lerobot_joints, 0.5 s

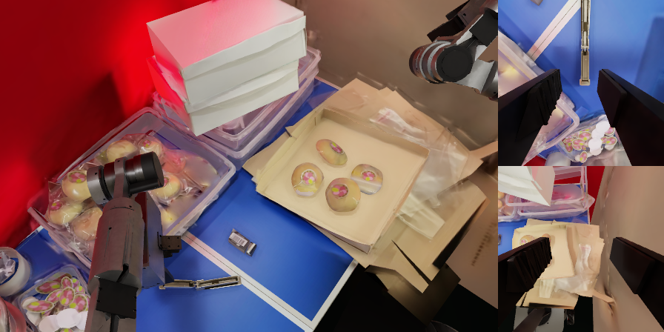R joints -136 -92 -46 -113 95 -128 104, 372 -446 351, 54 -1 -84, -1 -100 1, 72. L joints -54 56 44 -61 -135 71 93, 537 236 113, -8 -12 -99, -76 65 -1, 42. Camera 190 397 902, 38 -46 -80, -77 -64 0
{"right_j1.pos": -135.6, "right_j2.pos": -91.8, "right_j3.pos": -45.8, "right_j4.pos": -112.6, "right_j5.pos": 94.9, "right_j6.pos": -127.7, "right_j7.pos": 103.7, "right_grip.pos": 100, "left_j1.pos": -53.6, "left_j2.pos": 56.3, "left_j3.pos": 44.0, "left_j4.pos": -61.3, "left_j5.pos": -134.9, "left_j6.pos": 71.1, "left_j7.pos": 93.3, "left_grip.pos": 59}

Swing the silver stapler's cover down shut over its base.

{"right_j1.pos": -135.6, "right_j2.pos": -91.8, "right_j3.pos": -45.8, "right_j4.pos": -112.6, "right_j5.pos": 94.9, "right_j6.pos": -127.7, "right_j7.pos": 103.7, "right_grip.pos": 100, "left_j1.pos": -52.4, "left_j2.pos": 55.0, "left_j3.pos": 44.2, "left_j4.pos": -59.4, "left_j5.pos": -134.7, "left_j6.pos": 71.4, "left_j7.pos": 95.6, "left_grip.pos": 57}
